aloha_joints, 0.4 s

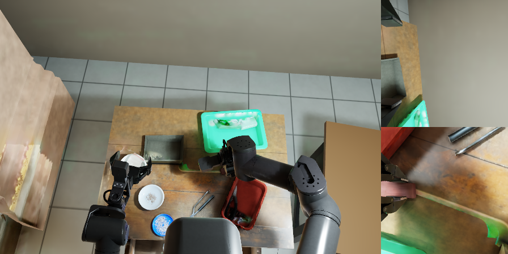R joints -74 -23 113 -78 -15 34 51, 480 -119 13, 0 0 -100, 95 31 0, 23. L joints 23 9 4 -135 8 39 -6, 462 233 197, 95 -13 -29, -14 -99 0, 107. Camera 26 25 1342, 43 1 -90, 6 -100 1
[0.399, 0.154, 0.073, -2.350, 0.144, 0.684, -0.098, 1.00, -1.291, -0.410, 1.964, -1.367, -0.262, 0.596, 0.892, 0.21]

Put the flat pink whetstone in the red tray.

[0.399, 0.154, 0.073, -2.350, 0.144, 0.684, -0.098, 1.00, -1.323, -0.431, 1.959, -1.420, -0.267, 0.622, 0.909, 0.00]
